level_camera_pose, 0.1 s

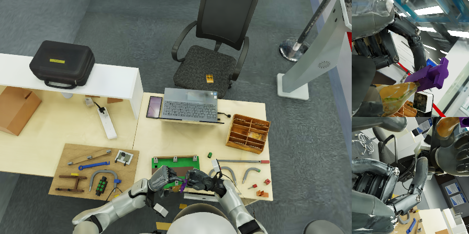R 77 1061 220, -60 -61 -52, -66 1 75, 35, tips 26 107 127, 18 148 136, 2 107 74, -19 110 78, -39 109 74. L 41 980 194, 98 21 -4, -19 77 -61, 15, tips 56 -118 110, 56 -141 128, 28 -105 68, 7 -114 72, -12 -119 68. Camera 1320, 1 89 46, 100 -1 0
R519765305440439448434501575035t500500500i500500500m500500500r500500500l500500500 L510745299598521496481577439015t500500500i500500500m500500500r500500500l500500500

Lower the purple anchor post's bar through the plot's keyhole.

R518761307450428452429502570033 L510745298598520496481576438000
